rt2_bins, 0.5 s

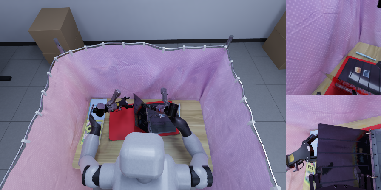R 493 -3 208, 49 62 -61, 7 -73 -68, 71. L 561 120 171, 52 -75 -41, -82 -57 0, 71. Camera -123 -12 1240, 57 3 -82, 1 -100 -3

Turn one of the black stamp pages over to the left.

0 145 45 78 67 113 126 0 99 183 70 153 146 140 0
